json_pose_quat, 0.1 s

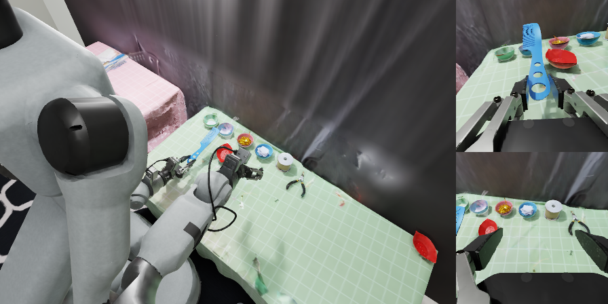R 417 -212 222, 80 10 -59, 11 -99 -2, 100. L 367 60 68, 96 1 -28, -1 -100 -9, 28. Camera -78 -510 1009, 48 39 -78, 63 -78 0
{"right": {"position": [0.417, -0.212, 0.222], "rotation": [0.033, -0.891, -0.047, -0.450], "gripper": 0.100}, "left": {"position": [0.367, 0.060, 0.068], "rotation": [0.033, -0.800, 0.032, -0.598], "gripper": 0.028}}

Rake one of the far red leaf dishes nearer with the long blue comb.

{"left": {"position": [0.361, 0.024, 0.070], "rotation": [-0.008, -0.815, 0.049, -0.578], "gripper": 0.000}}
